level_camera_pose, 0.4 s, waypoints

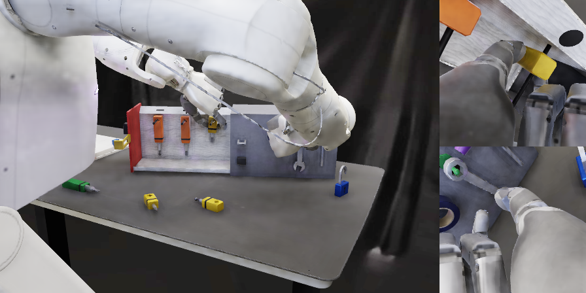R 188 283 932, 48 30 83, 87 -9 -48, 20, tips -42 -85 195, -38 -109 193, -23 -77 97, -3 -80 91, 15 -86 82. L -21 276 1105, 17 75 64, 97 1 -25, 22, tips -41 83 196, -41 114 196, -20 77 100, 0 78 93, 19 82 85. Camera 397, 0 29 96, 100 0 0
R547571483548530583587491452020t500500500i500500500m500500500r500500500l500500500 L495569526517575564597501475022t500500500i500500500m500500500r500500500l500500500

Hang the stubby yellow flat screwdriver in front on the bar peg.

R547571483548530583587491452022t500499500i500501500 L493569508513575565598500481000
